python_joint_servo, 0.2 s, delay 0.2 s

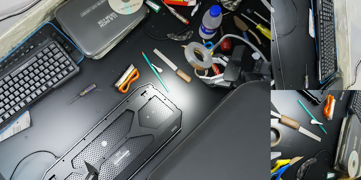R joints 63 -34 -9 -121 -19 5 11, 204 -296 51, 70 32 -64, 42 -91 1, 62. L joints 56 10 3 -142 6 28 -4, 262 222 120, 81 -15 -57, -16 -99 2, 107. Camera 174 45 879, 16 -15 -98, -68 -73 0
right.servo_j([1.101, -0.585, -0.158, -2.107, -0.325, 0.087, 0.196])
right.gripper.move(0.062)
left.servo_j([0.985, 0.167, 0.047, -2.479, 0.106, 0.496, -0.063])
left.gripper.move(0.107)

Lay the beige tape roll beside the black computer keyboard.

right.servo_j([1.003, -0.610, -0.098, -1.997, -0.299, 0.052, 0.238])
